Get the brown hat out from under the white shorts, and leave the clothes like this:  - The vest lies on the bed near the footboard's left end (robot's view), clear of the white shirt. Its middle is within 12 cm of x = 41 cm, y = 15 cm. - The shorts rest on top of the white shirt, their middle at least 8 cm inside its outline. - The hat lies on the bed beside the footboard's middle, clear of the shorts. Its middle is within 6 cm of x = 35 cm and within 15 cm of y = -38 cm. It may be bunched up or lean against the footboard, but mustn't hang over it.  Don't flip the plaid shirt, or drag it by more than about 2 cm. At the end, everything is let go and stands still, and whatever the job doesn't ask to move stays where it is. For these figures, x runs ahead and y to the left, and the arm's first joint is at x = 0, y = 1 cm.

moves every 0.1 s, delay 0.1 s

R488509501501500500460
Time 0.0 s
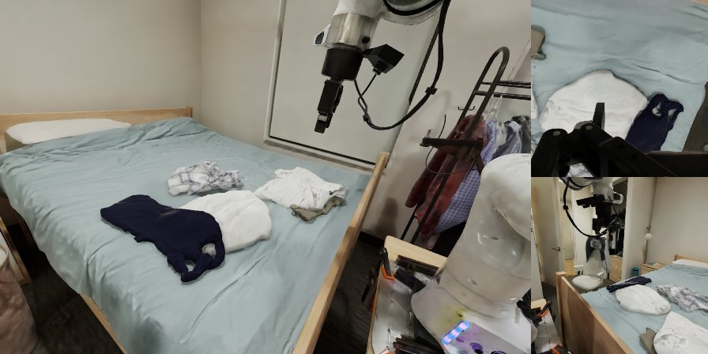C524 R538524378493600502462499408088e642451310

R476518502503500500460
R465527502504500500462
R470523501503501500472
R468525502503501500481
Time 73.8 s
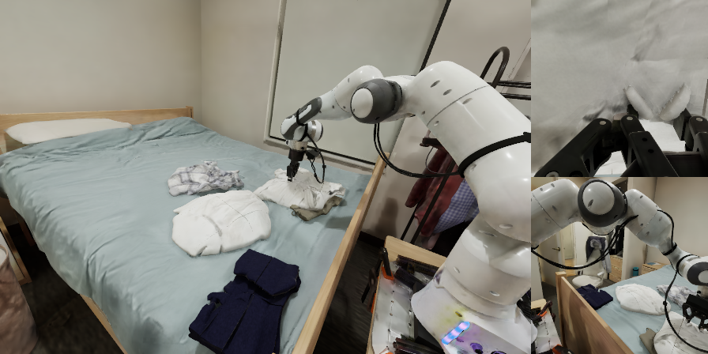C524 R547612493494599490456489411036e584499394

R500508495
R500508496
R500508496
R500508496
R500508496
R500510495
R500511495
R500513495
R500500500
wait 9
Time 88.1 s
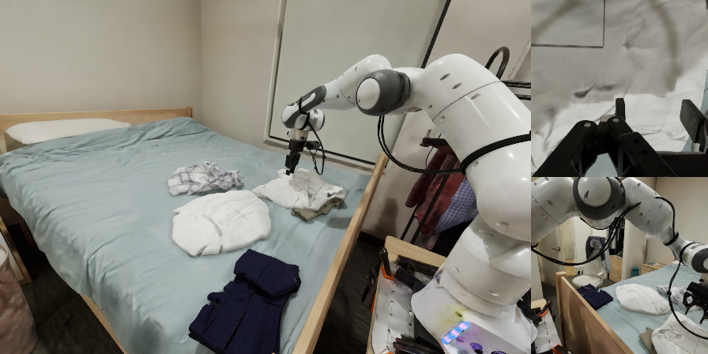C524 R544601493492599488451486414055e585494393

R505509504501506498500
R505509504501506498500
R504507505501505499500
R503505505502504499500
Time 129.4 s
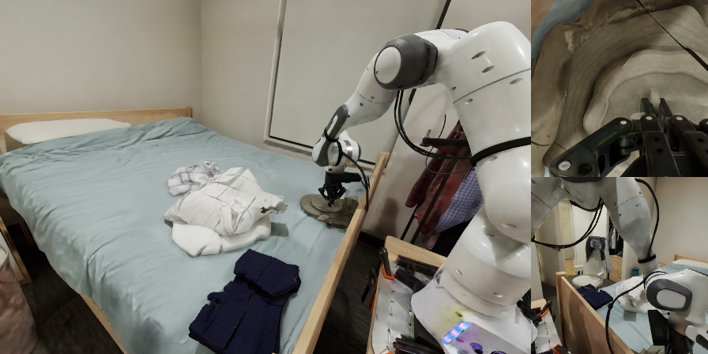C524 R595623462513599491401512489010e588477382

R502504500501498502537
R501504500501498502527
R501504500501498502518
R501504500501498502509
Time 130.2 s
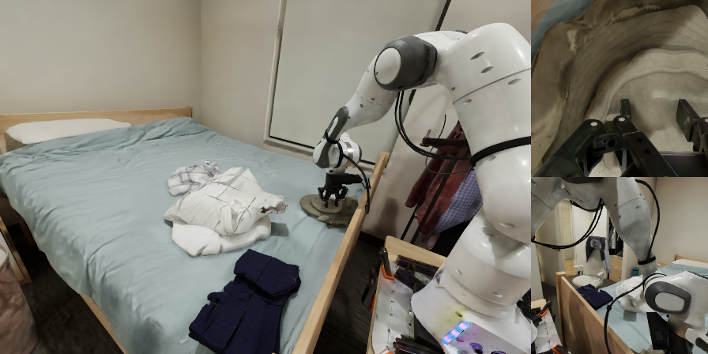C524 R596625463512599492401511487047e588478383

hold
hold
hold
hold
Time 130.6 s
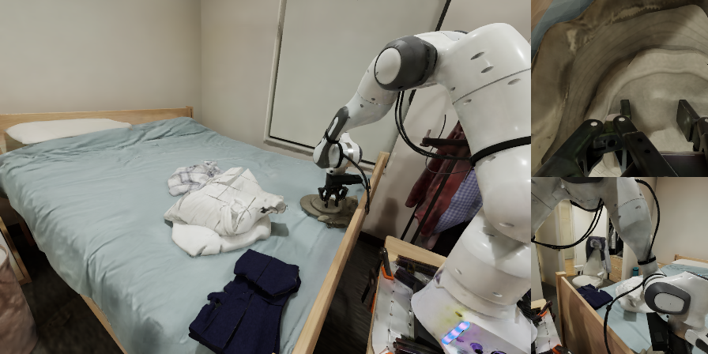C524 R596625463512599492401511487047e589477383

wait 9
R496476499
R493453498
R491431497
R493416494
R495410491
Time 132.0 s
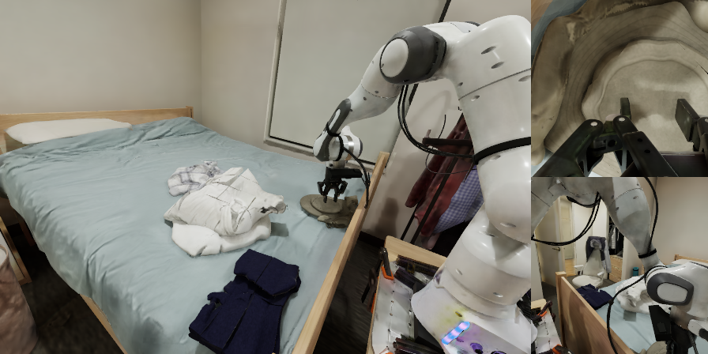C524 R592615464510599493401509487047e590473379

R498410489
R499413488499501497500
R500416488499502497500
R500417489499502496500
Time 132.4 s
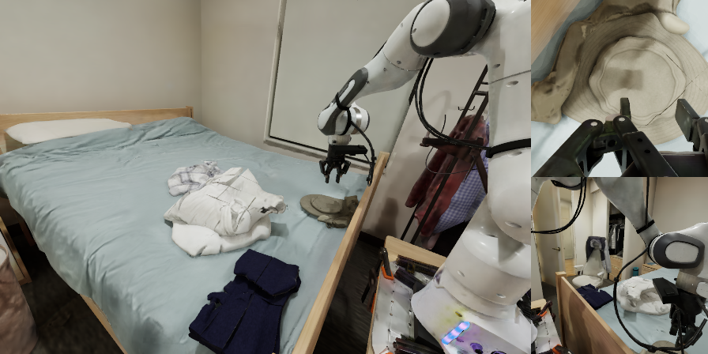C524 R589590464508599493401507486047e595462368

R500418491499502496500
R503440494499502496500
R506463497500502495500
R509484499500502495500
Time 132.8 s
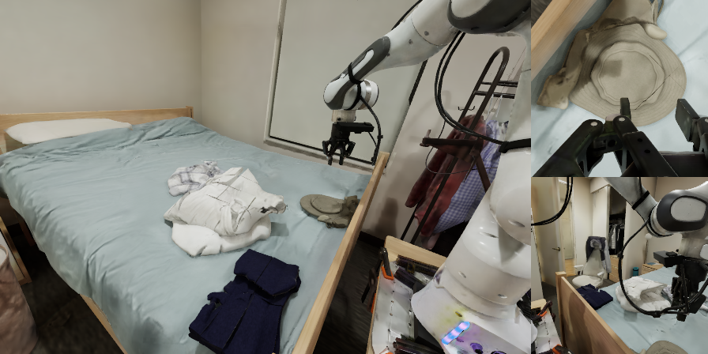C524 R586569461506600493401505485047e601455358

R510495500499502494500
R510498500499502494500
R510498501499502494500
R508498502500502495500
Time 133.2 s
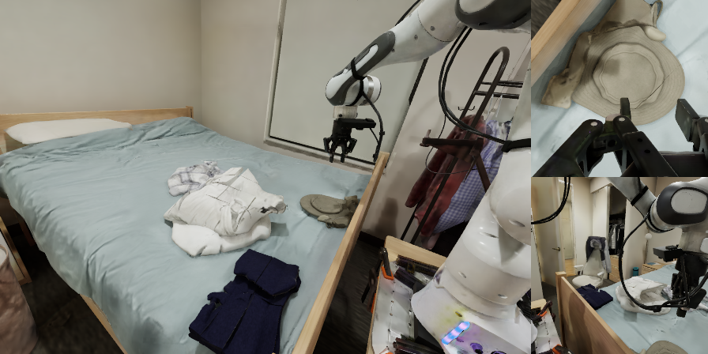C524 R587567460508599493401507486047e603454357

R505498503500502496500
R502498503
R500499503
R500500503
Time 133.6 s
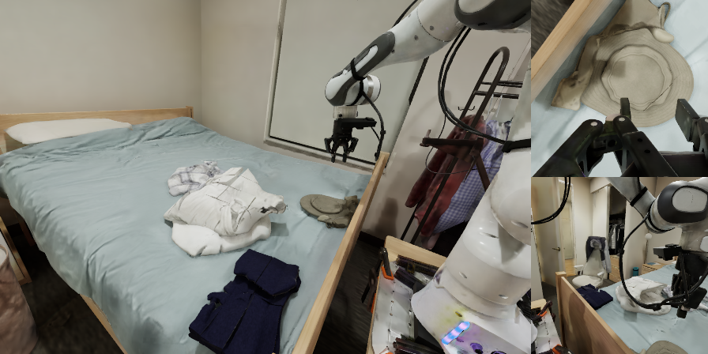C524 R588566460511599492401510487047e602454357

R500500502
hold
hold
hold
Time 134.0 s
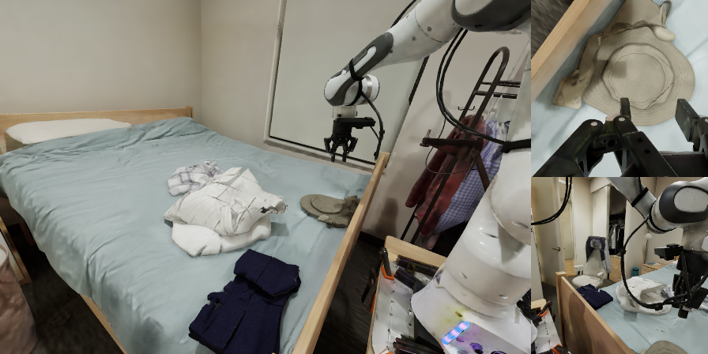C524 R589566461512599492401511488047e602454357

hold
hold
hold
hold
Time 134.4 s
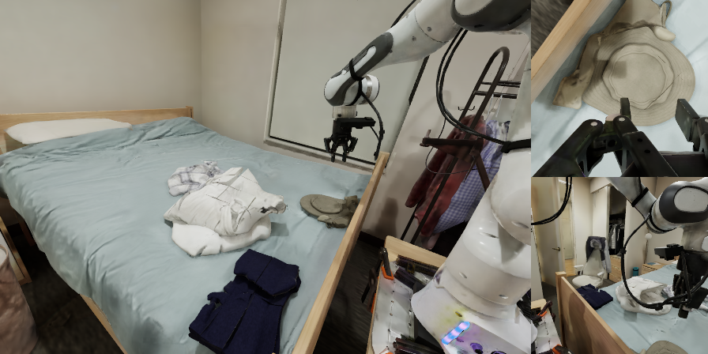C524 R589566461512599492401511488047e602454357

hold
hold
hold
hold
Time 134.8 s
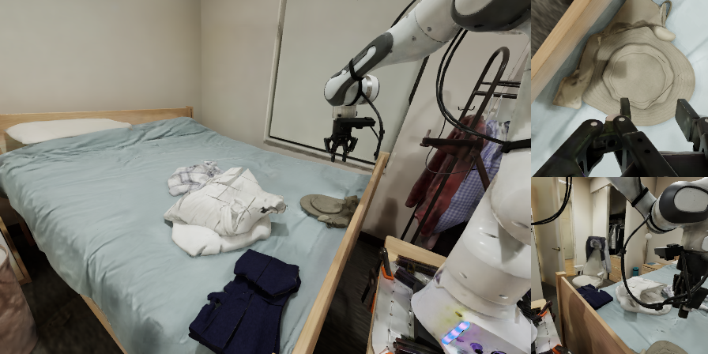C524 R589566461512599492401511488047e602454357

hold
hold
hold
hold
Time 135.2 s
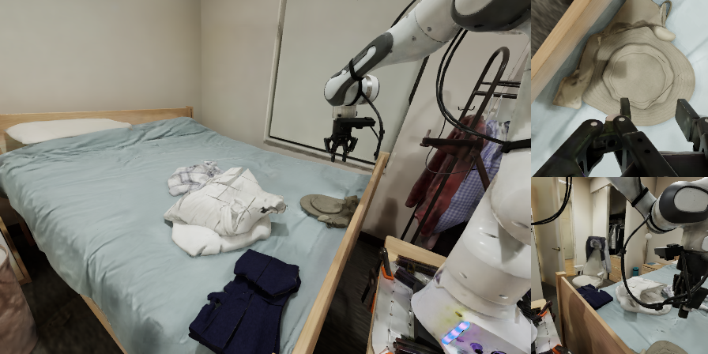C524 R589566461512599492401511488047e602454357

done
